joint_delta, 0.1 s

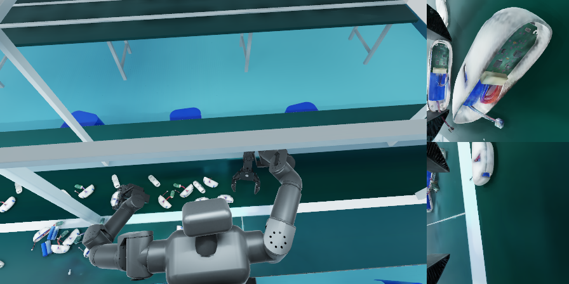R joints -89 -30 135 -55 154 68 -69, 340 -213 91, -58 11 -81, -19 -98 0, 108. L joints -20 53 -46 -85 -76 29 -81, 397 551 5, 9 68 -73, -99 13 0, 96. Camera -124 -33 1388, 54 -2 -84, -6 -100 -2

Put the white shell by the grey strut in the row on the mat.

L499520505472507496482485
